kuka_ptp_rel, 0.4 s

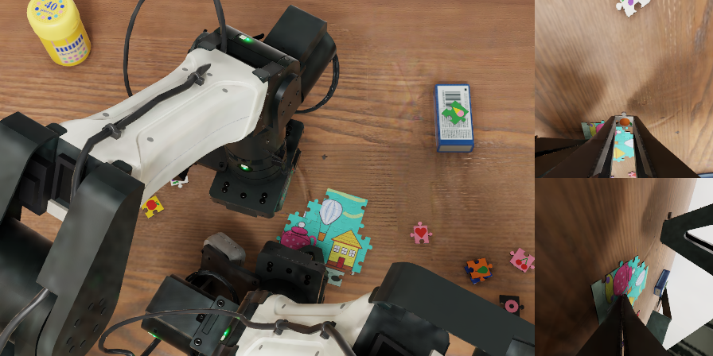R joints 64 123 62 -21 54 -13, 279 16 12, 76 -27 -58, 57 -15 81, 0. L joints -28 120 84 -55 0 -103, 336 69 37, -2 0 -100, 96 -26 -2, 19. Camera 5 1 850, 39 7 -92, 6 -100 -5

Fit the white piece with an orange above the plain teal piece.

R: PTP_REL {A1 0.02, A2 -0.03, A3 -0.06, A4 0.11, A5 0.00, A6 -0.10}
L: PTP_REL {A1 -3.47, A2 7.71, A3 9.13, A4 -1.84, A5 0.18, A6 -2.64}
L: GRIP(13.1)
